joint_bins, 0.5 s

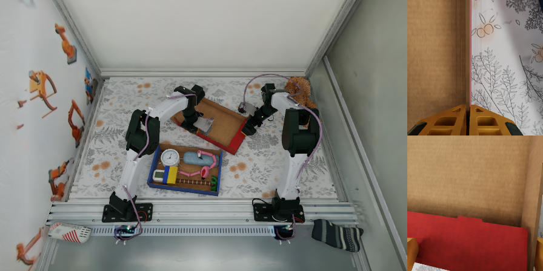R joints 4 121 88 -54 -29 -59, 401 -210 45, 3 48 -88, 89 -41 -20, 93. L joints -34 136 116 -70 14 89, 368 32 38, -13 -22 -97, -86 52 0, 2. Camera -179 -1 946, 50 0 -87, 0 -100 0

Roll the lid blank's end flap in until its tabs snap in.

127 105 95 161 138 179 253 128 126 123 127 128 126 0
